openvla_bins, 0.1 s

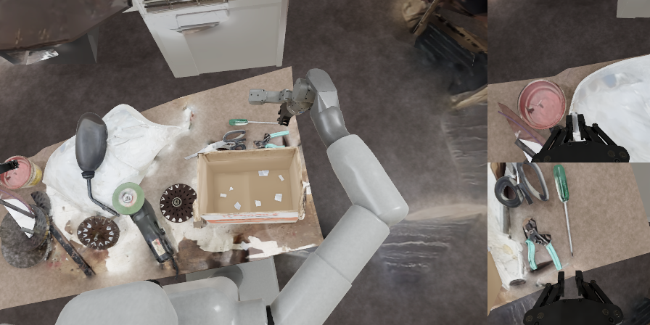R 125 -157 978, -17 8 98, 13 -99 10, 17. L -760 2 944, -17 -25 95, 96 -26 11, 9. Camera 1054, -7 -25 -97

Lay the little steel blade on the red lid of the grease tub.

128 128 128 128 128 128 59 113 130 139 127 125 117 5
